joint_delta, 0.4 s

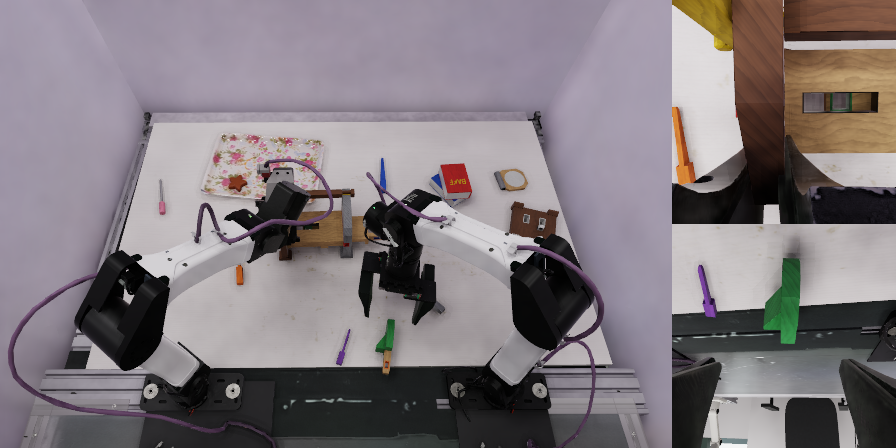R joints 43 96 72 -74 -13 51, 131 -91 105, -24 7 -97, -16 -99 -3, 86. L joints -37 87 55 -21 -27 -29, 327 139 99, 71 3 -71, 4 -100 -1, 14. Camera -189 24 952, 53 -1 -85, 0 -100 0

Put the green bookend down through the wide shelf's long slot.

R499502499485504499501 L500500500500500500497
